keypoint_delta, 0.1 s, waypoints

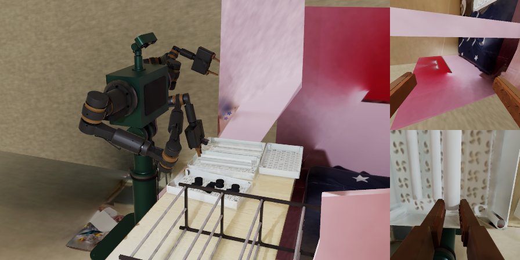R 23 748 1722, 21 98 -1, -28 5 -96, 12. L 135 441 2264, 89 35 -31, -32 94 14, 72. Camera 814, 0 34 94, 100 0 0

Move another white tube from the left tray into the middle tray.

R497501495495502486502501510 L500500500500501500500501499
